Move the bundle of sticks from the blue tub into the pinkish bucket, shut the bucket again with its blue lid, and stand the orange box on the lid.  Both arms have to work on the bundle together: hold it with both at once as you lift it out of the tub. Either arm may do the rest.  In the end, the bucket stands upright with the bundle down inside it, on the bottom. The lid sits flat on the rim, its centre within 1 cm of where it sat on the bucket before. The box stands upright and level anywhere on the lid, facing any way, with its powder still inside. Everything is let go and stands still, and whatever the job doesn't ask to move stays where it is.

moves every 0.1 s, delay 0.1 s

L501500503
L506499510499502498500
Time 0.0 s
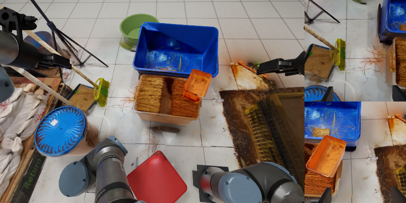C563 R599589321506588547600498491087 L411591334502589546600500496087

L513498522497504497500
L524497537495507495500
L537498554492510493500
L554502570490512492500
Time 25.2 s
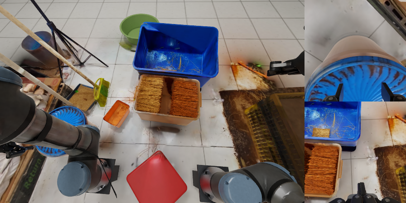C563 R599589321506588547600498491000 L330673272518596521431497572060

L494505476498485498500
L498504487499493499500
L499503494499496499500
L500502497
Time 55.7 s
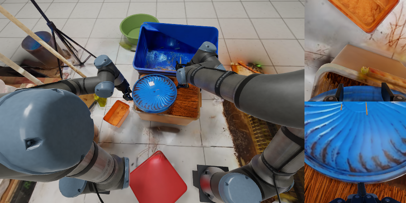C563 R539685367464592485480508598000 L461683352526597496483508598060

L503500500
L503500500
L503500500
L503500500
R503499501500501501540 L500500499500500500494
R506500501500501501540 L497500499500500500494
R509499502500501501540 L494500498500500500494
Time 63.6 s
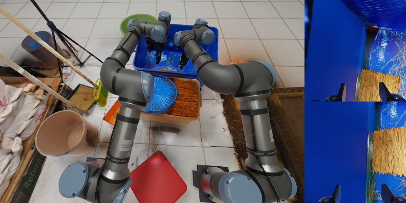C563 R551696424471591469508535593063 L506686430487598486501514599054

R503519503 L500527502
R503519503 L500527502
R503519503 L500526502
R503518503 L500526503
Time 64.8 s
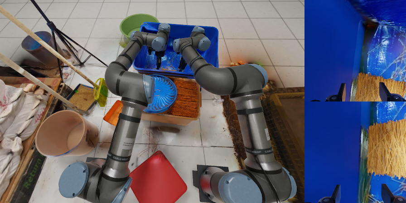C563 R551710426471591469508535593063 L507705432486598486501514599054

R503518503 L500525504
R503518503 L500525504
R503518503 L500525504
R503518502 L500525504
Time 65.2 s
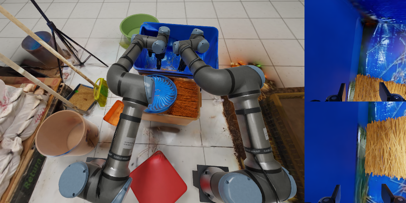C563 R551714427471591469508535593063 L507710433486598486501514599054

R503518502 L500525503
R503518502 L500525503
R503518503 L500525503
R503517503 L500524503
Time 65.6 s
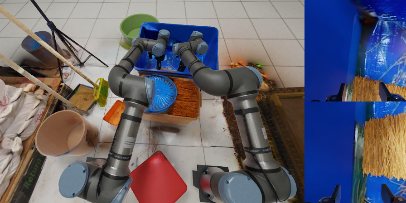C563 R551719427471591469508535593063 L507716434486598486501514599054

R503516503 L500522503
R503515503 L499520503
R503513502 L499518503
R502511502 L499515503
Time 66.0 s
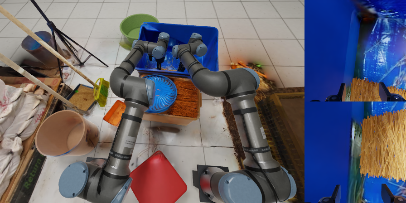C563 R552723428471591469508535593063 L507721434486598486501514599054

R502510502 L500514502
R502509502 L500513502
R503508501 L500512502
R503507501 L500511502
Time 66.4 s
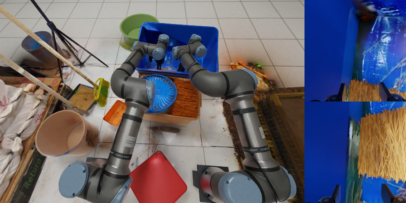C563 R552725428471591469508535593063 L507725435486598486501514599054

R503507501 L500510502
R503506501 L500510502
R503506501 L500509501
R502505501 L499508501
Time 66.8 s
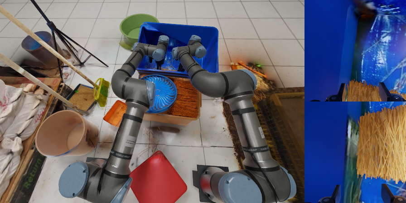C563 R552727428471591469508535593063 L507727435486598486501514599054

R502505501 L499507501
R502504501 L499506501
R502504501 L499506501
R502503501 L500506501
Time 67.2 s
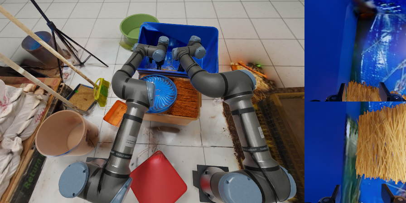C563 R552728428471591469508535593063 L507728435486598486501514599054

R503503501 L500505501
R503503501 L500505501
R503503501 L500505501
R503503501 L500505501
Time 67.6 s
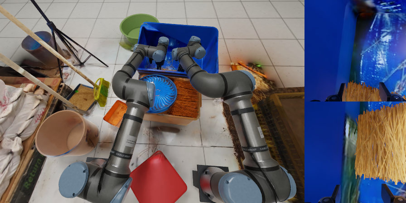C563 R552729429471591469508535593063 L507729435487598486501514599054

R503503501 L500505501
R502503501 L500505501
R502503500 L499505500
R502503500 L499505500
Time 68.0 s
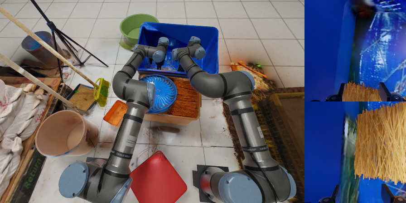C563 R552730429471591469508535593063 L507730436487598486501514599054

R502502500 L499504500
R502502500 L499503500
R502501500 L499502500
R502501500 L500501501
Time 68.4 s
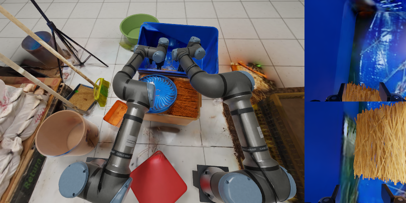C563 R552730429471591469508535593063 L507731436486598486501514599054

R502500500 L500501500
R502500500
hold
hold
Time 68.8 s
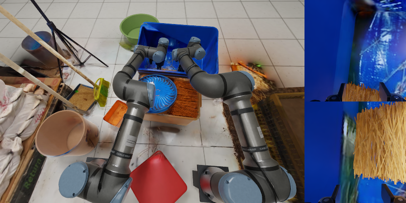C563 R552730429471591469509535593063 L507731436486598486501514599054

hold
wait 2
R500500500 L500501500499500500495
R500501500 L500502500499500500495
R500502499 L500503500500500500495
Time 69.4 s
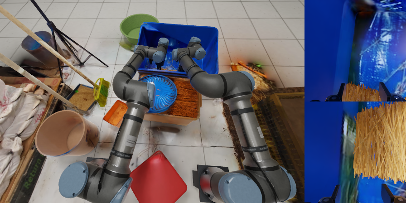C563 R552730429471591469509535593063 L507732435486598486501514599054

R500503499 L500503500
R501504499499499500500 L500503500
R501504499 L501504500
R501505499 L501502501
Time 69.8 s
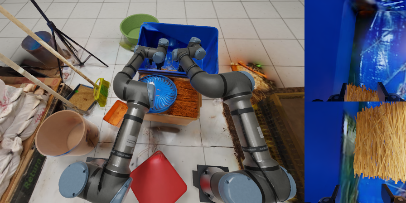C563 R552731428472590468508535593063 L507733435486598486501515599049

R501505499 L501501501
R501505499 L501502501
R501504499500499500500 L501502501500499500500
R501504499 L501503500
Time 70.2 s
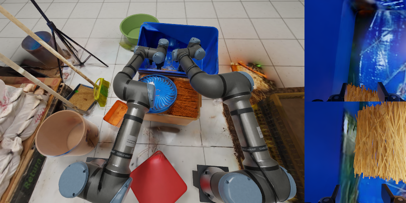C563 R553732428472590468508536593063 L507733435486598486501514599049

R500504499 L501503500
R500505499500499501500 L501503500
R500505499 L501503500
R500505499 L502503500
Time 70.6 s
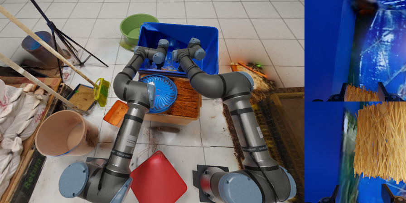C563 R553733428472590467507536593063 L507734435486598486501515599049

R501505499500499500500 L502503500
R501504499 L502503500
R501505499 L502503500
R501505499500499500500 L502503500
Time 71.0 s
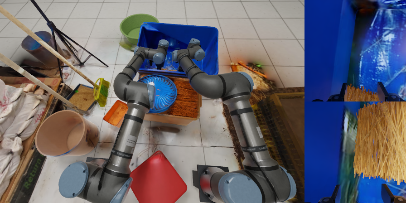C563 R553733428472590467506536593063 L507735435486598486501515599049

R500505499 L502503500
R500505499500498500500 L502503500
R500505499 L502503500
R500505499 L502503501500499499500
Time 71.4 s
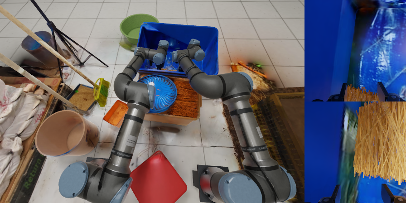C563 R553735427472590467505536593063 L507736435486598485501515599049

R500504499 L502503501
R500504499 L502503501
R500505499499499501500 L501503500
R500505499 L501503500
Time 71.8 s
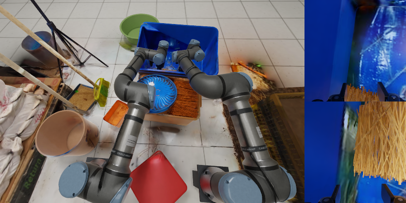C563 R553735427472590467504536593063 L508737435487598485500515599049

R500505499 L501503500
R500504500 L501503500
R500504500 L501503501
R500504500500499500500 L501503501
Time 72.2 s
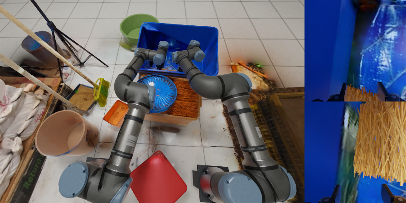C563 R553737427472590466504537593063 L508738435487598485500515599049

R500504499 L501503501
R500504499 L501503501
R500504499 L501503501
R500505499 L501503501
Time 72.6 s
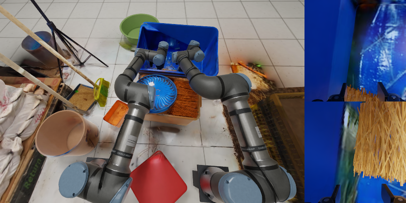C563 R554737427472590466503537593063 L508739435487598485500515599049

R500505499 L502503501
R499505499 L502503500
R499506500 L502503500
R499506500 L502503500
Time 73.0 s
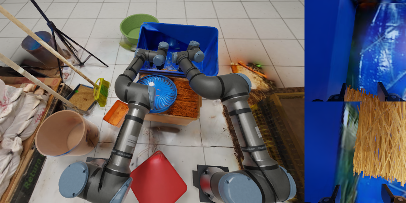C563 R554738427472590466503537593063 L508740435487598485500515599049

R500506500500499500500 L502504500
R500505500 L502505500500499500500
R500504500 L501504500
R499504500 L502503500
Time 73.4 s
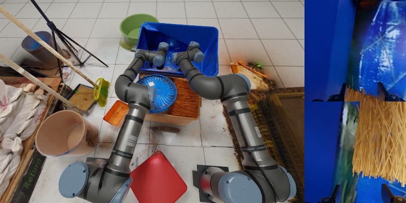C563 R554739426473590465502537593063 L508741435487598485499515599049

R499504500 L502503500
R499504500 L502503500
R499504500 L502503500
R499504501 L502503500
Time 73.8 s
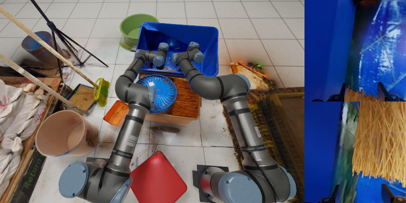C563 R554740426473590465502537593063 L508742435487598485499515599049

R499505500 L502503500
R499505500 L502503500
R499505501 L501503500
R499505501 L501503500
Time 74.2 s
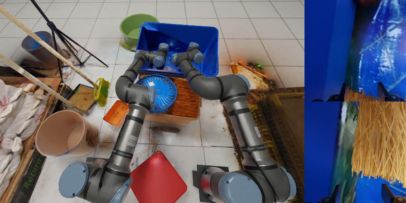C563 R554741426473590465502537593063 L508743435487598485499515599049

R499504501 L501503500500499499500
R499504501 L502503500
R499504500 L502503500
R499505500 L501504500
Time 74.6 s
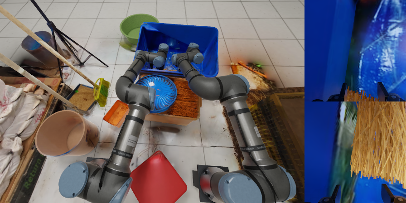C563 R554742426473590465502537593063 L508744435488598485498515599049

R499504500 L501503500
R499505500 L501504500
R499505500 L500504500
R499505500 L500504500
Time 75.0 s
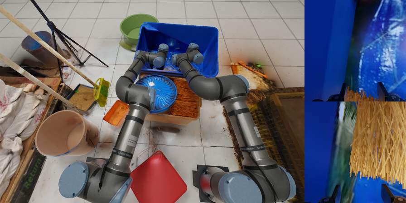C563 R554743426473590465502537593063 L509745435488598485498515599049

R499504501 L501503501
R499504501 L501503501
R499503501 L501502501
R499503500 L501502501
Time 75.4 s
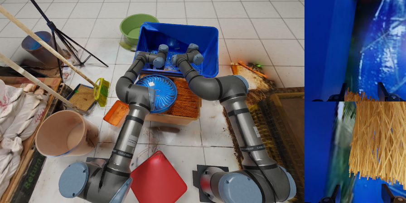C563 R554744426473590465502537593063 L509745434488598485498515599049

R499504500 L500502501
R499503501
R499504500 L500502501
R499504500 L500503501
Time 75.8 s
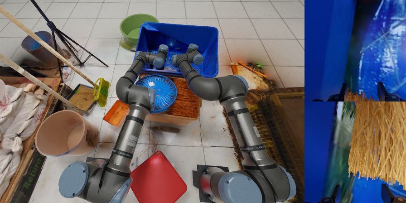C563 R554745426473590465502537593063 L509746435488598485498515599049

R500500500 L500500500
hold
R500499500 L500499499
R500498499 L500498499
R500497499 L500497499
R500496499 L500496499
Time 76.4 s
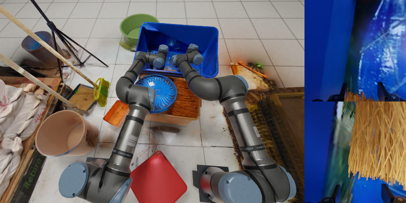C563 R554745426473590465502537593063 L509746434488598485498515599049

R500496500 L500495500
R500496501 L500495500
R500497501 L500495501
R500497501 L501495502
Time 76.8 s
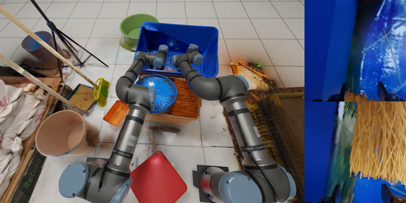C563 R554744426473590465502537593063 L508746434488598484498516599049

R500498501 L501496502
R500498501 L501496502
L501496502
L501497502
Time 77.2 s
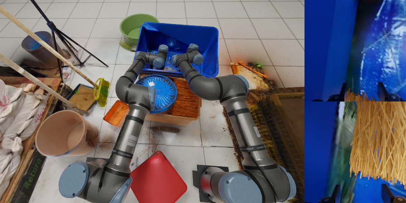C563 R554744426473590465502537593063 L508745434488598484498516599049

L500497501
L500499501
hold
hold
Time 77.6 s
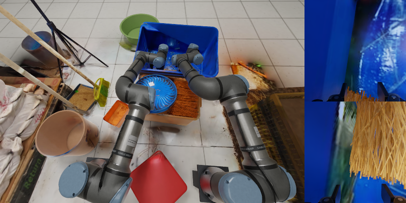C563 R554744426473590465502537593063 L509744435488598485498515599049

L500502499
L500502499
R498502501 L501503499
R497502501 L502504499
R495503501 L503505499
R494505500 L503506498
R494505500 L504506498
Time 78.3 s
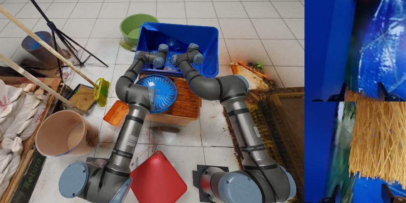C563 R554743427473590466502536593063 L509745435488598485498515599049

R493505500 L504505498
R494505500 L503505499
R495504499 L504504498
R495503499 L504503498
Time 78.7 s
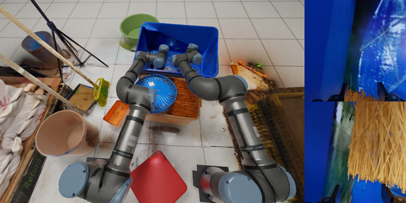C563 R553744427473590466502536593063 L510746435488598485498515599049

R495503499 L504502498
R494502499 L505502498
R494502500 L505502498
R495502499 L504502498
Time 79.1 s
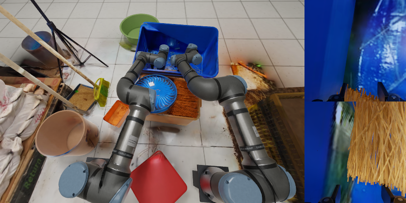C563 R552744427473590466502536593063 L510746435488598485498515599049

R495502499 L504502498
R495502499500500502500 L504502498
R495502499 L504502498
R494502499500500503500 L505502498
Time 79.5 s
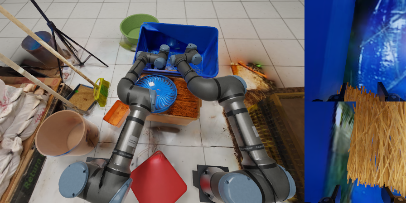C563 R551744427472590466502536593063 L511746435488598485498515599049

R495503499500500503500 L505502498
R496503499 L504502498
R496503499 L504502498
R497503499 L503502498
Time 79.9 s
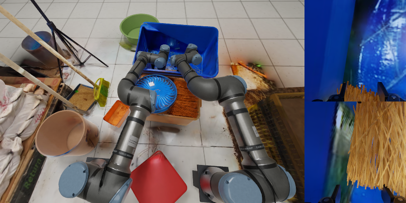C563 R550744427471589466501536593063 L511746435488598485498515599049

R497502499 L503502498
R497502499 L503502498
R497502499 L503502497
R497502499 L503502497
R497502499 L503502497
R495502499500500502500 L505501497
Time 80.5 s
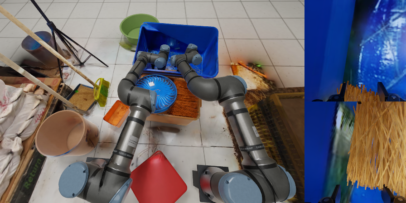C563 R550744427470589466501536593063 L512746435488598485498515599049

R494502499500501504500 L507501497
R494499499500501504500 L506498497
R494496499500501503500 L506495497
R494489498 L506489496
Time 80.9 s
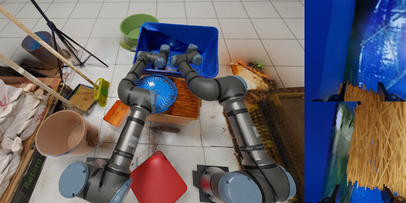C563 R550745427468589466501536593063 L512746435488598485497515599049

R494483498 L506484496
R494472498 L506472496
R494463498 L506464496
R494456497 L505457495
